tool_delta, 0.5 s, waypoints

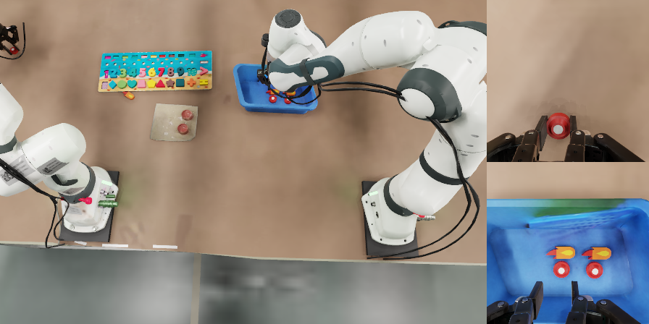R 112 1089 636, 0 100 0, 100 0 -4, 37. L -933 1161 849, 0 100 0, 82 0 57, 29. Camera 1190, 0 95 30, 100 0 0

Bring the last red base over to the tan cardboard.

R498500474500500501500 L474516454500499525471
